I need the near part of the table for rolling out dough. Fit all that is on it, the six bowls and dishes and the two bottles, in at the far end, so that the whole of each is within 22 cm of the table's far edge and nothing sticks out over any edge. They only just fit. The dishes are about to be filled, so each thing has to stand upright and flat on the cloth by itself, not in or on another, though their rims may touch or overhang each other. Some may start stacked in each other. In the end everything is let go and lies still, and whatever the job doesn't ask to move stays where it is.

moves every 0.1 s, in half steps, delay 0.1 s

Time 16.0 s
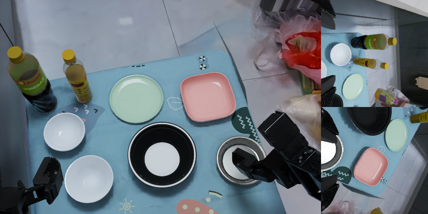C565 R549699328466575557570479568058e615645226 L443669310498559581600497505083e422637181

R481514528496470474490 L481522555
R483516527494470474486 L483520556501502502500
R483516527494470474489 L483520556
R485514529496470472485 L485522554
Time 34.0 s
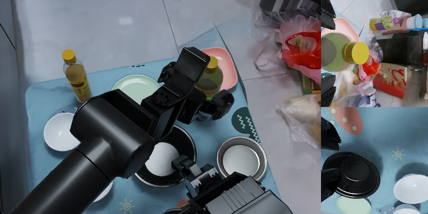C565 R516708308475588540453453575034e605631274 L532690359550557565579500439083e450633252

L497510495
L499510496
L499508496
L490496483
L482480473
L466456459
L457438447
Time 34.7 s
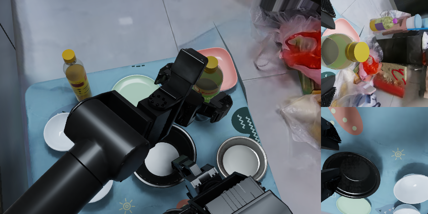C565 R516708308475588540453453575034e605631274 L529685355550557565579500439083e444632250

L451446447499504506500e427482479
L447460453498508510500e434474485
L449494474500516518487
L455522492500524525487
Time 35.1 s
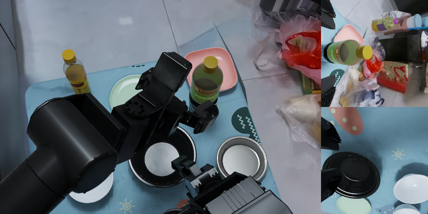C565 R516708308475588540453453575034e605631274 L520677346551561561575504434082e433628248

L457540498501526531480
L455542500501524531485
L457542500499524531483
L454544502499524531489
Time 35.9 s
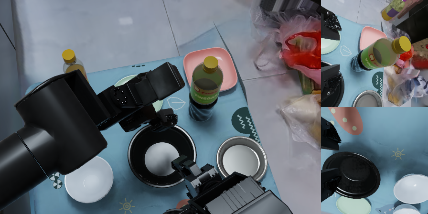C565 R516708308475588540453453575034e605631274 L506691346543578545542527413046e428615256

L461540501501526529483
L459542501501526529488
L457544498499524531487
L459542499499524531492
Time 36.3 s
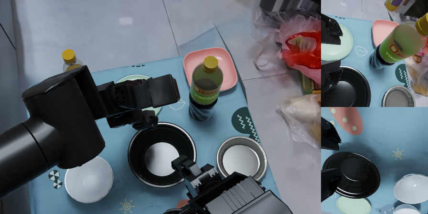C565 R516708307475588540453453575034e605631274 L498699346534586539519534408028e430611260

L461540501501526529495
L459540501501526529500
L461538499500522527500
L467532501499518522500
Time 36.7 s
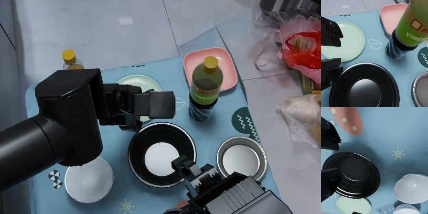C565 R516708307475588540453453575034e605631274 L491706346523591534495536407023e433608263

L471528499500516518500
L482516500499508512500
L486514499500506510500
L487514501500508510500
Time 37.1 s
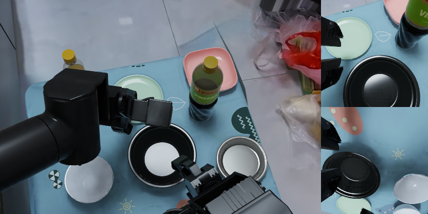C565 R516708307475588540453453575034e605631274 L487710347516593532482535408023e436607265

L484516498500508510500
L486514499500506508500e503510497
L488512497500506508500e503510497
L491514496499506506500
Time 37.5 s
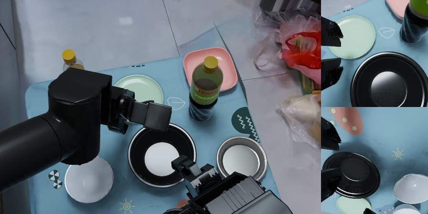C565 R516708307475588540453453575034e605631274 L484712347512594532475534409023e437607265

L490514498499506506500
L490512498499504506500
L495508497
L497504497
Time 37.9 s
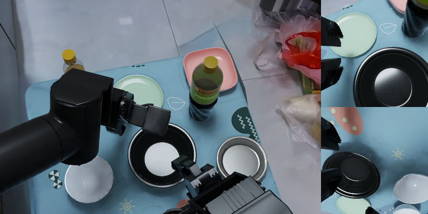C565 R516708307475588540453453575034e605631274 L483713347511595531472532410023e439608265

L496504499
L496504499
L497504497
L497504497
L497504497
L497504497
L497504497
L497504497
L497504497
L499502498
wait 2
L500526502
L503550507
L503562503
L503556503
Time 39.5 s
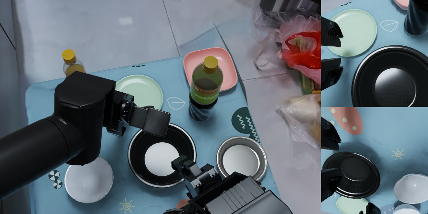C565 R516708307475588540453453575034e605631274 L483721348510595531471532410023e443612265

L501544502
L503534503
L502520500500500500478
L500508498500500500478
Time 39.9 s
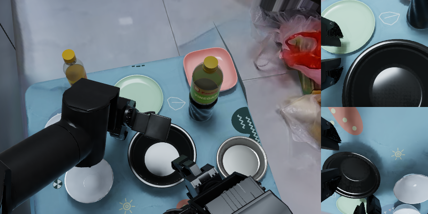C565 R516708307475588540453453575034e605631274 L484727349510595530471532410019e448616265

L500502500502500500485
hold
hold
L499502498
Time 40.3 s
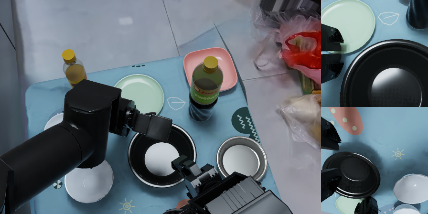C565 R516708307475588540453453575034e605631274 L484727349510594531471533410005e448616265

L499488498
L499476498
L498450501e464482498
L499430504e455474498
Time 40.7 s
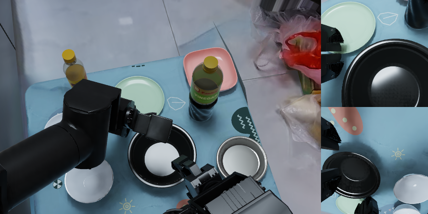C565 R516708307475588540453453575034e605631274 L484724347509595531471532410004e446614265

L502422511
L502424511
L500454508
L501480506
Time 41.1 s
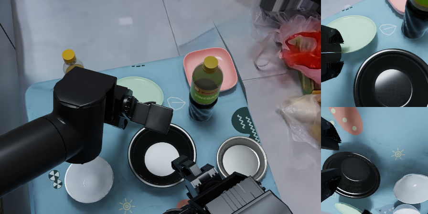C565 R516708307475588540453453575034e605631274 L484711348509594531471533410000e438609265

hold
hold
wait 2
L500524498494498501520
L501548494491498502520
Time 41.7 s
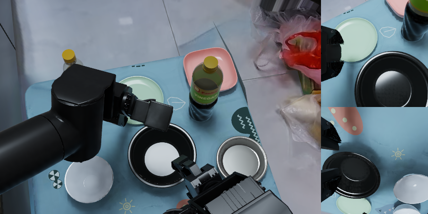C565 R516708307475588540453453575034e605631274 L483711348509595531471532410001e438609265

L504542493493500503517
L502540490494500501507
L501538494496500501500
L504540493496500501500
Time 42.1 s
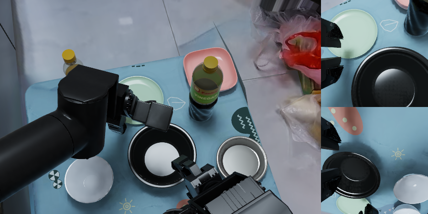C565 R516708307475588540453453575034e605631274 L483718348508596527472528408019e444612266

L505526495
L502520499
L502520499
L503522497
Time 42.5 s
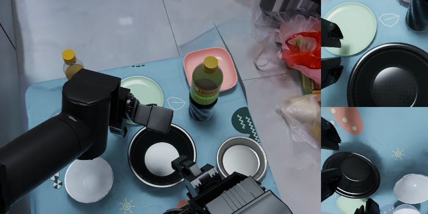C565 R516708307475588540453453575034e605631274 L484723348508596525472527408019e448615266

L502520499
L502516499
L502514499
L502516499e516520491
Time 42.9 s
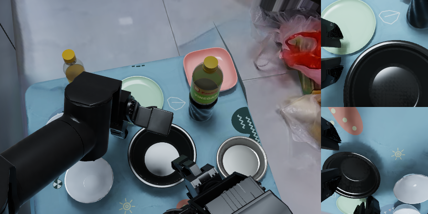C565 R516708307475588540453453575034e605631274 L484726348508596525472526408019e451617265

L502514499e516520491
L507510497
L506504499
L505504497
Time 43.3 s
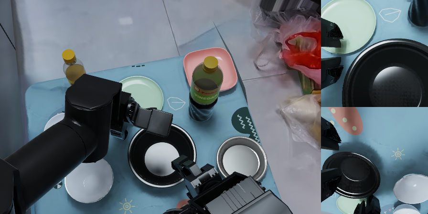C565 R516708307475588540453453575034e605631274 L483727348508596525472526408019e452619265

L505504497
L503504497
L503504497
L503504497
L505504497
L505504497
L503504497
L503504497
L503504497
L503504497
L503504497
L503504497
L503506495
L503506495498500500481
L503504497498500500480
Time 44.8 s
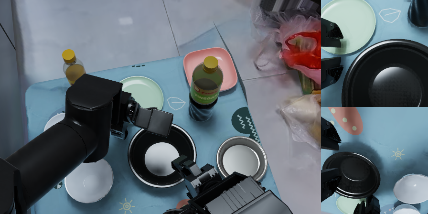C565 R516708307475588540453453575034e605631274 L484727348508596525472527408017e453619265

L500500500500500500500
L500500500500500500508
L500500498500500500508
L500500500500500500506
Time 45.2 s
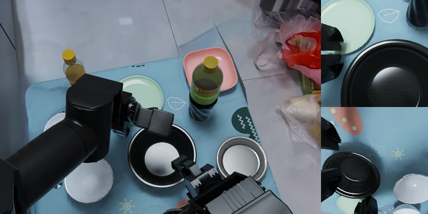C565 R516708307475588540453453575034e605631274 L484727348508596525471527408008e452619265

hold
hold
hold
L499502498500500500496
hold
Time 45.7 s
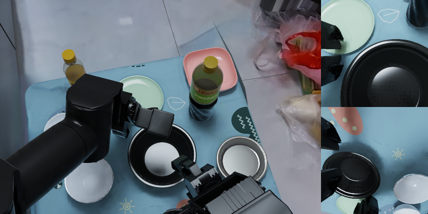C565 R516708307475588540453453575034e605631274 L484727348508596525471527408012e452619265

L499502498500500500489
L498500500500500500491
L497502497500500502495
L497502497500500502495
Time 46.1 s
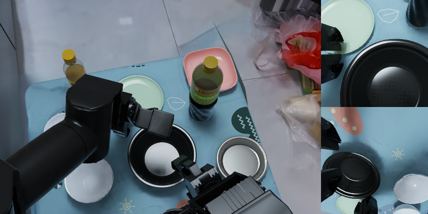C565 R516708307475588540453453575034e605631274 L484727348508596526472527408006e452619264

L499502498500500500495
L499496498
L496492499
L498484500
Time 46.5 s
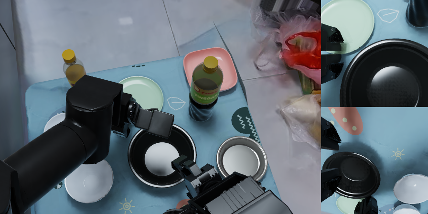C565 R516708307475588540453453575034e605631274 L484727348508596526471527408006e451618264

L498478501
L499470504
L499466504
L499476506
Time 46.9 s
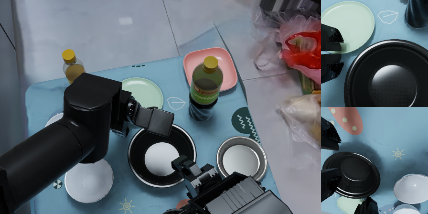C565 R516708307475588540453453575034e605631274 L484723347508596525471526408004e448617265

L499488506
L499496504
L500496502
L500496502
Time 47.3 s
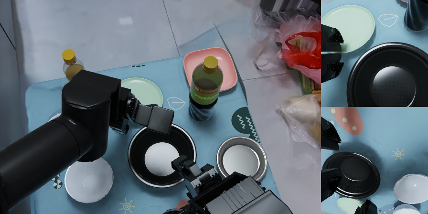C565 R516708307475588540453453575034e605631274 L484722347508596525471527408004e447616265

L499496504
L499496504
L500496502
L500496502
L499496504
L499496504
L499496504
L500496502
L500496502
L499496504
L499496504
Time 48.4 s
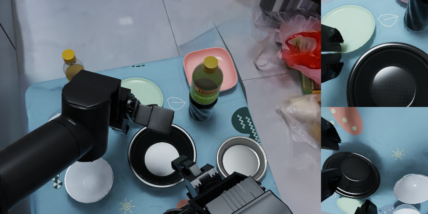C565 R516708307475588540453453575034e605631274 L484722347508596525471527408004e446616265

L500496502
L500496502
L500496502
L499498504
L499498504
L500496502
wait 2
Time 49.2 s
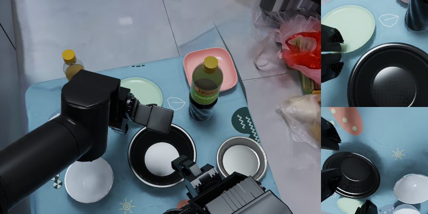C565 R516708307475588540453453575034e605631274 L484722347508596525471527408004e446616265

L499498504
L499498504
hold
hold
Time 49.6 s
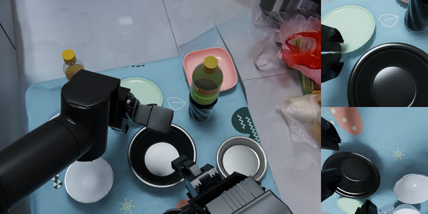C565 R516708307475588540453453575034e605631274 L484722347508596525471527408004e446616264

hold
L493488486506492499497
L484478472515486497497
L478490460517484496497
L481508459515486495497
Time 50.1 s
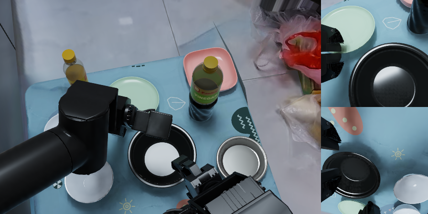C565 R516708307475588540453453575034e605631274 L481718344507594535480535409004e438616261

L487516460511490496497
L491510475507494497497
L495512486505496497497
L496514491506496499498
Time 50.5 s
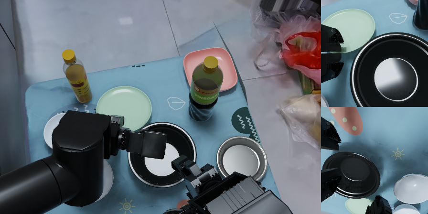C565 R516708307475588540453453575034e605631274 L479721339507591540485540410003e432619256

L493518486504496499498
L497514487504498499498
L496510493
L499512496
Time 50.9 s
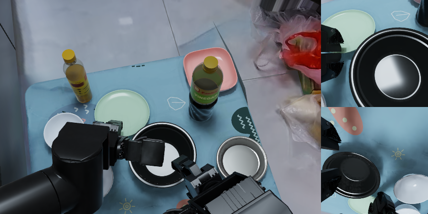C565 R516708307475588540453453575034e605631274 L478723337506590543488543411003e431621254

L499512498
L497516497
L499512496
L499508494
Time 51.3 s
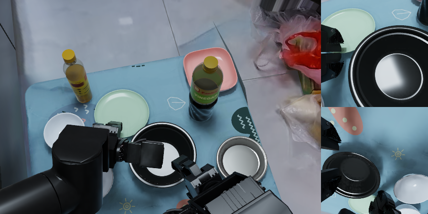C565 R516708307475588540453453575034e605631274 L477725337506590544488544411003e431622253

L499506494
L499506496
L501506496
L499506496
L499504494
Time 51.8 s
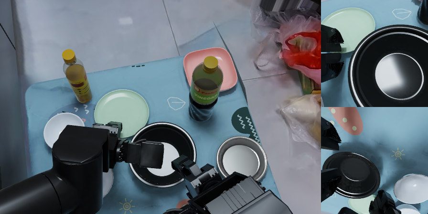C565 R516708307475588540453453575035e605632273 L477725337506590544488544411003e431622253

L501504494
L501504494
L501504496
L501504496
L499504494
L499504496
L501504496
L501504494
L499504496
L501504496
L501504494
L499504496
L499504496
L501504494
L501504494
L501504496
L501504496
L501504496
L499504496
R497522505 L500504492
R494546509 L500502490
R495556511 L500502492
R495552511 L499502496
